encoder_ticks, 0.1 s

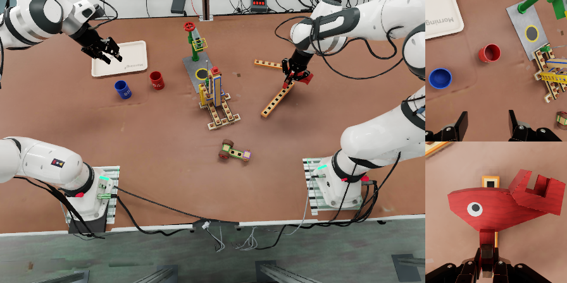R joints -3 2 18 -141 17 134 45, 412 -367 126, -18 18 -97, -68 -73 -1, 19. L joints -18 -21 8 -140 -21 121 10, 422 369 300, 1 -37 -93, -17 -92 36, 57. Camera -257 11 1030, 39 -1 -92, -5 -100 -1
2019,2072,2250,446,2245,3570,2558,19,1848,1814,2134,453,1804,3428,2165,57

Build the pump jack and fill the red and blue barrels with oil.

2003,2116,2243,473,2226,3579,2547,0,1848,1814,2134,453,1804,3428,2165,58
